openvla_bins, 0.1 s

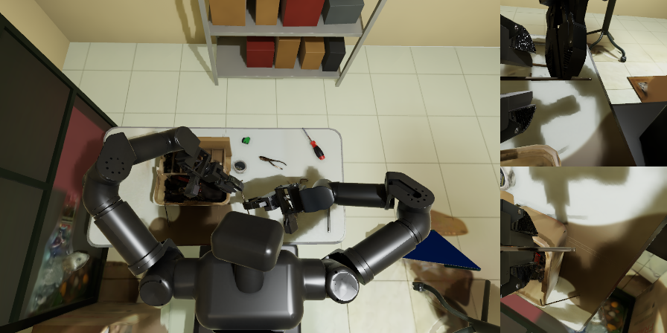R -10 154 1045, -70 19 69, -65 25 -72, 5. L -55 95 1036, 67 54 51, -69 20 69, 30. Camera 1223, 1 -32 -95

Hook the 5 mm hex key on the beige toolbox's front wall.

128 128 128 128 128 128 0 132 132 131 127 126 128 72
